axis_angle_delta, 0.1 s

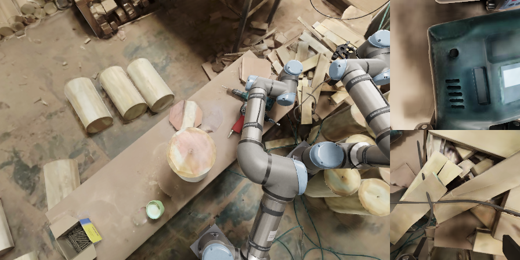R 217 -666 173, 0 0 -100, 7 -100 0, 87. L 370 -447 11, 0 1 -100, 96 29 0, 63. Camera 247 224 1224, 20 -17 -96, -65 -76 0

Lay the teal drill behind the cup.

right position: 0.0 0.0 0.0
left position: 0.2 0.0 0.1; gripper: 3.0
